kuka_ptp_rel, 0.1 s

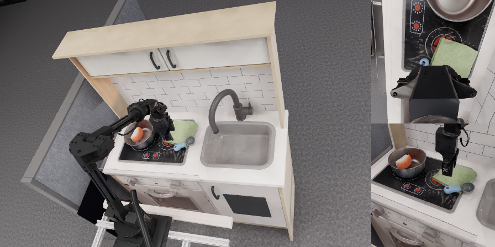R joints -5 13 19 2 59 -106, 318 -25 80, -1 2 -100, 98 17 -1, 35. Camera -183 -507 896, 51 41 -76, 25 -91 -32

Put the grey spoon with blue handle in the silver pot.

PTP_REL {A1 -0.41, A2 0.31, A3 0.71, A4 -0.31, A5 -1.03, A6 -3.08}
GRIP(36.2)
